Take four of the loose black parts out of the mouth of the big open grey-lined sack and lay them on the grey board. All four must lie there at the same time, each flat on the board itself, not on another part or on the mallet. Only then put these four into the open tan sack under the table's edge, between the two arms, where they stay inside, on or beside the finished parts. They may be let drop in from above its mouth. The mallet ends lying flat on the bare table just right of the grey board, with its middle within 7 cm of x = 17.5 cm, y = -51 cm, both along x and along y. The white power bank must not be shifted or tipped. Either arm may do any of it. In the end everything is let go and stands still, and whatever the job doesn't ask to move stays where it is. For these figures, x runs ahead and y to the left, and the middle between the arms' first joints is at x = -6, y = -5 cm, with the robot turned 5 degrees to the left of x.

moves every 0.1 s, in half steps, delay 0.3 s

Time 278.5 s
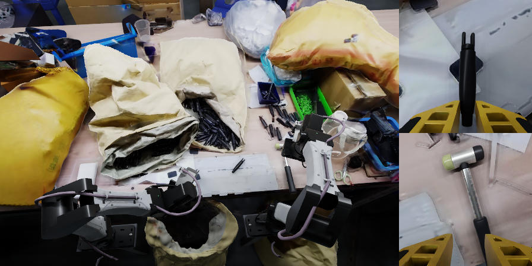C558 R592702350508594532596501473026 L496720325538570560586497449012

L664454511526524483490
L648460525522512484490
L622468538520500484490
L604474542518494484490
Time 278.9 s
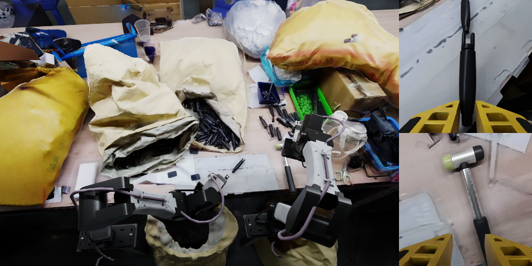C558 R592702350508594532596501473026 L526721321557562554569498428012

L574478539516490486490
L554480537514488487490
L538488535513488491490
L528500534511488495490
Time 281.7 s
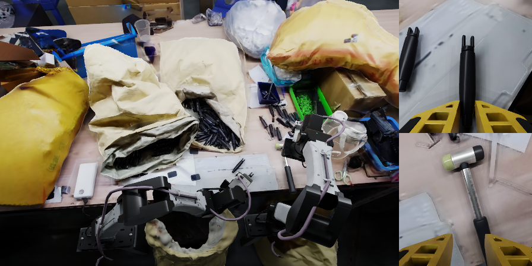C558 R592702350508594532596501473026 L546725327559556558569501428012

L500498500500500500513
L500498500500500500510
L504490500
L504490500
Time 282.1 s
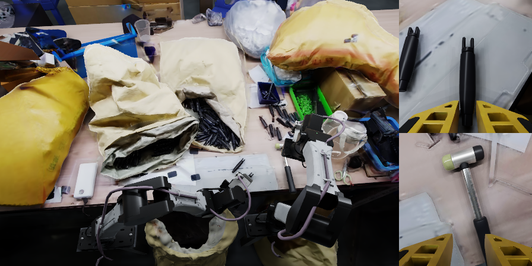C558 R592702350508594532596501473026 L545727327558557558569503428023

L502490500
L500470498501500494500
L498450496501500490500
L468432494501496488500
L438412495502490484500
L397412504502476482500
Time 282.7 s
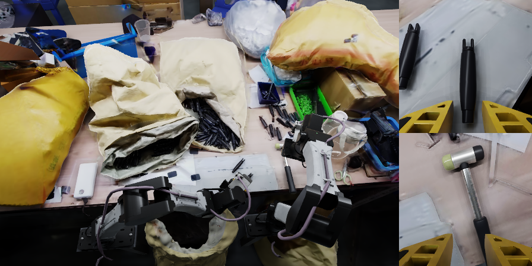C558 R592702350508594532596501473026 L545727327558557558569503428023

L369418515500466482500
L350434523500458484500
L342442528500454484500
L338448527502452484500
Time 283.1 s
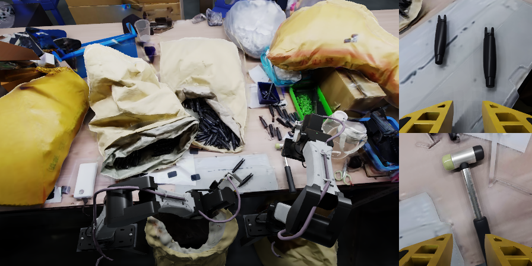C558 R592702350508594532596501473026 L528721325554557562574504432023

L338452527502452484500
L338454527502452484500
L338458525502452484500
L338458523504452482500
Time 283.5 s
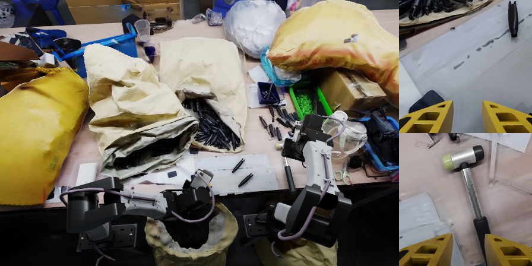C558 R592702350508594532596501473026 L500717329539558571586504450023

L338462523504454482500
L340466522504456484500
L345472520504458486500
L355480519503462488500
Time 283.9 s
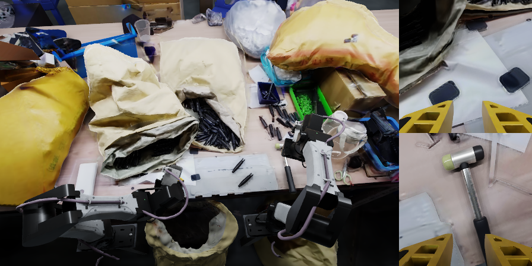C558 R592702350508594532596501473026 L471713332521559578596503472023

L361490518503468490500
L376502514501478492500
L386512509500486496500
L430524514498498498500
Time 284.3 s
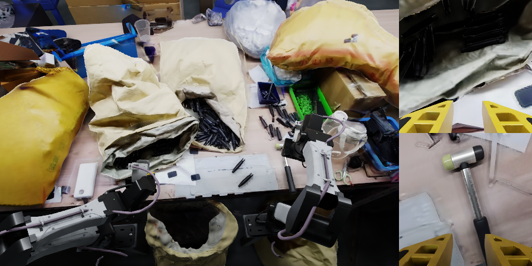C558 R592702350508594532596501473026 L442710337501557582600499499023

L467534520498508500500
L500526514498516498500
L512518503496516500500
L516502502500512496500
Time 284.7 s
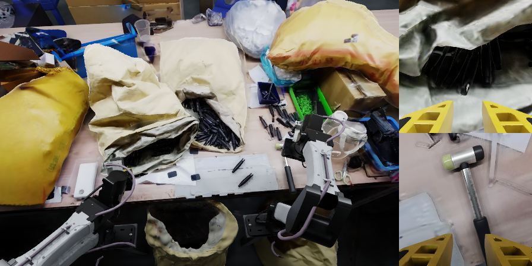C558 R592702350508594532596501473026 L424713340491556583599497513023

L516494504505508495500
L511492505505506495500
L509490505505504495500
L508492503504504496500
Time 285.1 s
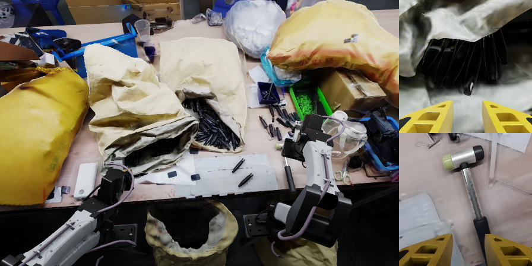C558 R592702350508594532596501473026 L424716340494559580600499509023

L506494503
L502496502
hold
hold
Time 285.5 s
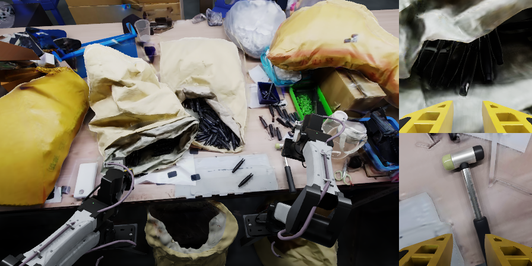C558 R592702350508594532596501473026 L425715341496558581600497507023

hold
hold
L497510508490496503500
L496520516481494508500
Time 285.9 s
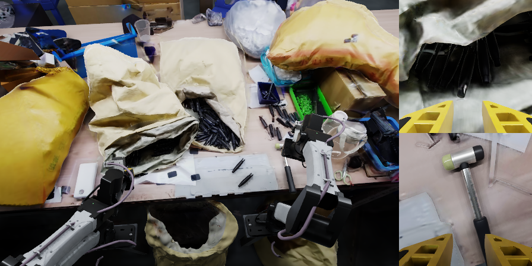C558 R592702350508594532596501473026 L425715341497558582600497506023

L497522526475492509500
L498512536477492509500
L496514532477492507500
L497514530479492508500
L495518524481492506500
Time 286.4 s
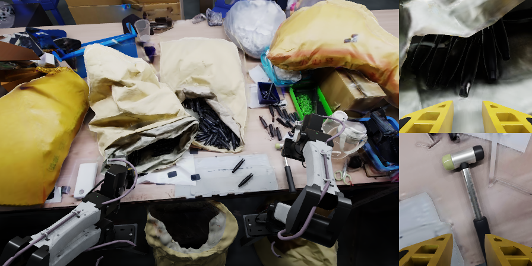C558 R592702350508594532596501473026 L425720342492566575600503508023

L495518522483492504500
L494512513490494503500
L495508505492494501500
L498504500494496499500
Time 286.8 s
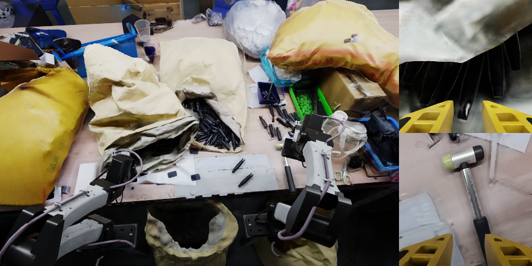C558 R592702350508594532596501473026 L424723348486574566599509510023

L498504500496496500500
L498504500
L498504500496496500500
L498504500
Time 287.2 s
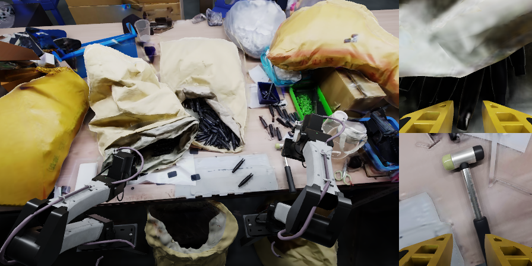C558 R592702350508594532596501473026 L424723349486575565599510511023

hold
hold
hold
hold
L498502498498500500476
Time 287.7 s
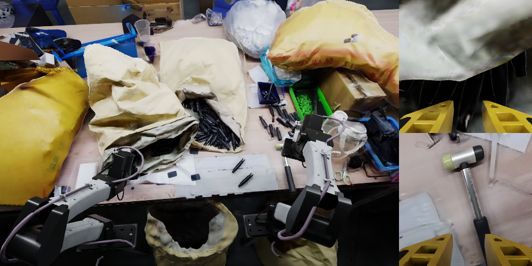C558 R592702350508594532596501473026 L424723349485575564599509512023

L498502498498500500476
L500500500500500500486
L502500500500500500486
L500500500500500500486
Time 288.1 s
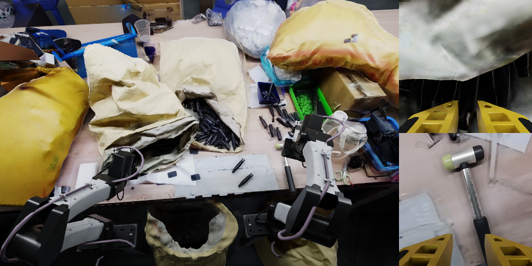C558 R592702350508594532596501473026 L424724349485576564599509513014

L503484488508502497490
L505470476515504496490
L516452450513508495490
L529442437510510497490
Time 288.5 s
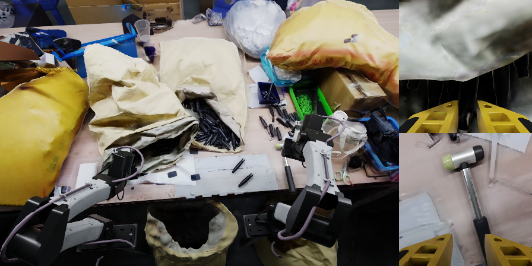C558 R592702350508594532596501473026 L424724349485576564599509513014

L582442451513530491490
L624448470516544486490
L654456492518554484490
L667458505522558482490
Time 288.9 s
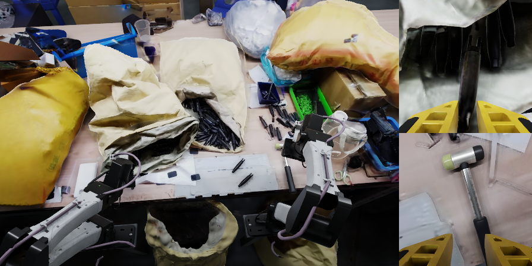C558 R592702350508594532596501473026 L428718337492576564600507504014

L675462518524558481490
L677474515522560486490
L682478513521564488490
L684478511523568489490
